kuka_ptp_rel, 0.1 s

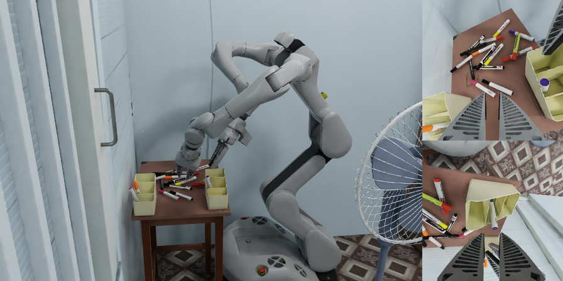R joints 53 11 -121 -119 -21 -44 60, 383 209 179, 54 23 -81, -19 97 16, 32. L joints -56 65 142 -84 -30 -27 -40, 514 236 141, 14 -56 -82, -92 23 -32, 27. Camera 559 1782 870, -10 -93 -34, -99 11 0

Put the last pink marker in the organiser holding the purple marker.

R: PTP_REL {A1 0.27, A2 -1.90, A3 0.65, A4 0.77, A5 1.61, A6 3.21, A7 -0.27}
R: GRIP(31.8)
L: PTP_REL {A1 0.07, A2 0.33, A3 0.15, A4 -1.02, A5 -0.79, A6 1.64, A7 1.14}
